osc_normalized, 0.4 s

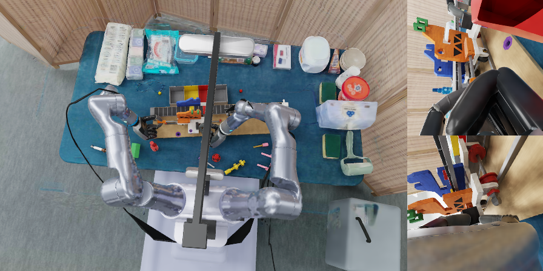R 338 45 64, 51 83 -24, -29 -10 -95, 13, tips -10 102 112, -23 123 133, -28 81 85, -45 82 78, -63 85 73. L 352 218 63, 55 -79 -28, -33 10 -94, 13, tips -6 95 114, 14 114 144, 16 84 79, 34 89 74, 51 87 66. Camera -70 -10 1304, 29 3 -96, 9 -100 0

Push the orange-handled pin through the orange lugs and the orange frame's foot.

[0.000, 0.000, 0.000, 0.000, 0.000, 0.000, 0.79, 0.000, 0.000, 0.000, 0.000, 0.000, 0.000, 0.000, 0.000, 0.000, 0.000, 0.000, 0.000, 0.000, 0.000, 0.000, 0.004, -0.032, 0.003, -0.001, 0.001, -0.001, 1.00, 0.000, 0.000, 0.000, 0.000, 0.000, 0.000, 0.000, 0.000, 0.000, 0.000, 0.000, 0.000, 0.000, 0.000, 0.000]
